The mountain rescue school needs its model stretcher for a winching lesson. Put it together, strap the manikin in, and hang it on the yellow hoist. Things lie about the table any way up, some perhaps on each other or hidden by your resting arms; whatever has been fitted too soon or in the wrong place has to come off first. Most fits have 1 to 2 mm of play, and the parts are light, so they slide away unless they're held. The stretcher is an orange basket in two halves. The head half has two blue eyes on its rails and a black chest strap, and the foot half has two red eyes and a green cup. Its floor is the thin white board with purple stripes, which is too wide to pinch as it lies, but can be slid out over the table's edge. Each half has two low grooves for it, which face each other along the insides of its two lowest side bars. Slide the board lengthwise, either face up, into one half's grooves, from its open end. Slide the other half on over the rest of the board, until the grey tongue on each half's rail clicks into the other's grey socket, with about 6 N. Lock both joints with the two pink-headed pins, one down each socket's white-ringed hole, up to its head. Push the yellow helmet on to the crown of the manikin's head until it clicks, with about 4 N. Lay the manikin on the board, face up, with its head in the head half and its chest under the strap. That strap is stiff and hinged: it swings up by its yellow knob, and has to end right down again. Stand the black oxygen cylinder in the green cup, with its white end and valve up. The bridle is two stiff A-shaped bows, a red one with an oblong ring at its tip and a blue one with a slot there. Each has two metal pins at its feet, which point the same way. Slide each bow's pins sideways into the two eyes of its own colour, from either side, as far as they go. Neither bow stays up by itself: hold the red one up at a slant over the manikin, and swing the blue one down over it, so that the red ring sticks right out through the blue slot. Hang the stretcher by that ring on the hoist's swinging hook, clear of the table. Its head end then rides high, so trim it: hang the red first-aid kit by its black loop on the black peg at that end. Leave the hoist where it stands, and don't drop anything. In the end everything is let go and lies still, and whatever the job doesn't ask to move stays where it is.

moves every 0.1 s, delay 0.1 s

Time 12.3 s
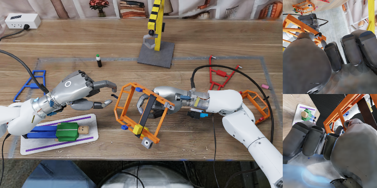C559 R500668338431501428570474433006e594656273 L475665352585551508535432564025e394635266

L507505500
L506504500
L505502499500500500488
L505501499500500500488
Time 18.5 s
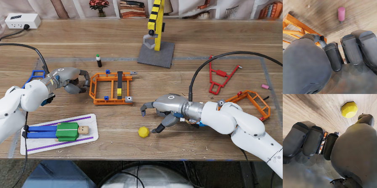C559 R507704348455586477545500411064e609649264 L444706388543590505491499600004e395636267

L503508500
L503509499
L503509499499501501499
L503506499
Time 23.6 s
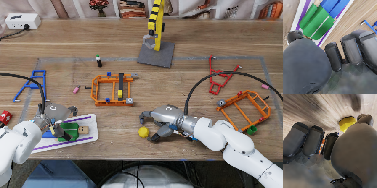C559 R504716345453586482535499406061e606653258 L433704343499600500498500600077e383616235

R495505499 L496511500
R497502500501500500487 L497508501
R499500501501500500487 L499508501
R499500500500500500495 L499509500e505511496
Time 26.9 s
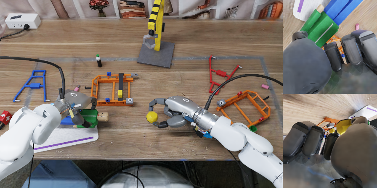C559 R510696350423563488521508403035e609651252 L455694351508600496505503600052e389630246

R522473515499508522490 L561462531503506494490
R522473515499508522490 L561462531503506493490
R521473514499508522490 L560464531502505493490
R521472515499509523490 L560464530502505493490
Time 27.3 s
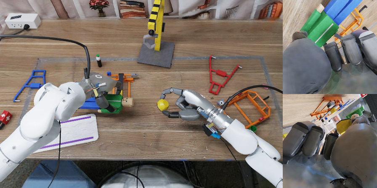C559 R519684356407535497507510401035e607653250 L477683360515599495512503599052e398640263

R520472515499509523490 L560464529502506493490
R519472514500508523490 L553468525502505494490
R519471514500508523490 L546471522501504495490
R518471515499508522490 L533479516501503497490
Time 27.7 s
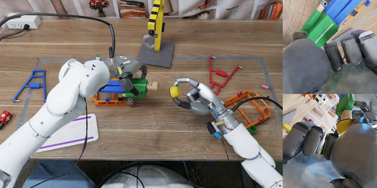C559 R527673362400503508492507401035e601657249 L498673370523597494519501598052e410645280

R516471513499507522490 L523483513501502498490
R503480511500505516490 L511490507
R490489509501503510490 L505494504e499495506
R485495508501502506490 L501497502e496495503
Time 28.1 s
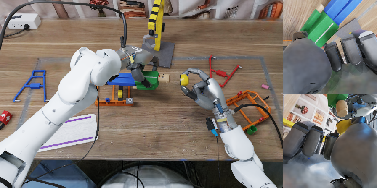C559 R532664367404478518482502402035e594661250 L506668373525597494522501598052e415644287

R485498506 L499498502
R490498503 L500497502
R496496502 L500497501
R499496502 L500497501
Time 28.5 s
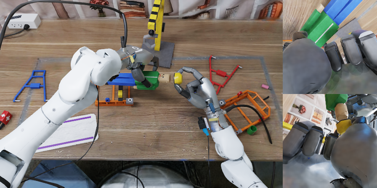C559 R528665368405475519480501402035e590663251 L506668373524597494522501598052e415643287

R499496501 L500498501
R499496501
R499497501
R499497501
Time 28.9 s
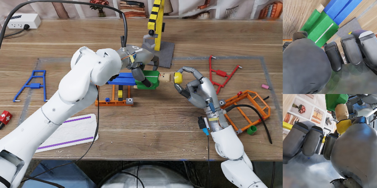C559 R528664369405475519480502402035e590663251 L506668373525597494522500598052e414643287

R499498501
hold
hold
hold
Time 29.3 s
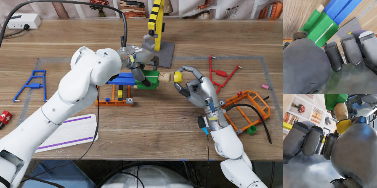C559 R527664369405474519480502402035e589663252 L506668373525597494522500598052e414643287

hold
R497502501
R495503502500499501490
R493504502
R493503503501499501490
R492503502
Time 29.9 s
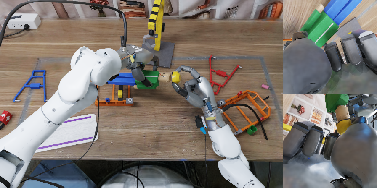C559 R526665370405473518481502402035e588663253 L506668373525597494522500598052e414643287

R491503503
R490502502
R490502502
R490502502
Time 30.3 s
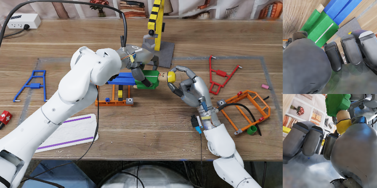C559 R522666371405473518481502402035e585664255 L506668374525597494522500598052e414643287

R489503501
R489503501
R490502501
R490503500 L502500498
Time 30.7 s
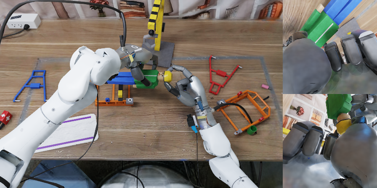C559 R519666372406472518480502402035e582664257 L505668374524597495521500598052e414643287

R492503499 L504500497
R493503498 L505500496
R496502496 L505500496
R499501496 L505500496
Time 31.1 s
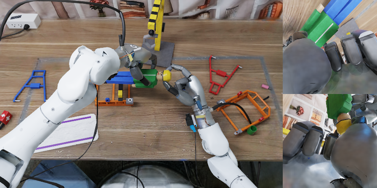C559 R519666372406472519480503402035e582665257 L505668375524597495520500598052e414643287

R502501495 L505500496
R503500495 L505500496
R502501497 L503500497
R500501498 L502501499
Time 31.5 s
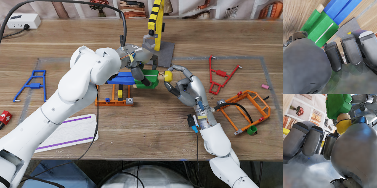C559 R520666371406473518481502402035e583664257 L506667374525597495521500598052e414643287

R499501498
R499501499
R498502499
R498502499
R498501499
hold
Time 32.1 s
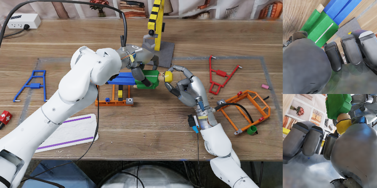C559 R520666371405473518481502402035e583664256 L506668374525597494522500598052e415643287

hold
R499500499500499500526
R499500499500499500526
R498500499500499500523
L497499502
R502500501 L496499503
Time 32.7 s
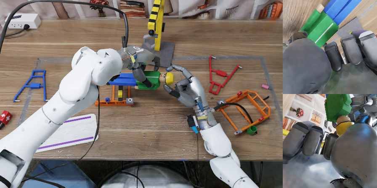C559 R519666371405473516482502402055e583664257 L507668373525597494523501597052e415643288

R502500501 L497499502
L497500502
R510502498 L498500501
R520505496
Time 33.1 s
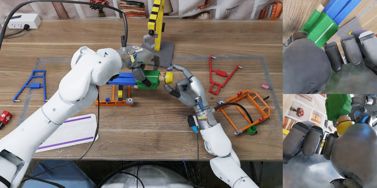C559 R520666371405472517482502402056e584664257 L506668374525597494522500598052e415643287

R525506495502499496500
R524504494504498493500
R516493495508495487500
R507484497511493482500
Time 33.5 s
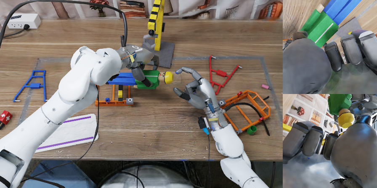C559 R528668368403478512486507401056e589662258 L506668374525597494522500598052e414643287

R504478498513491481500
R503479498513491481500
R502482498513491480500 L502504494503506501490
R503484498514491481500 L505507489506512503490
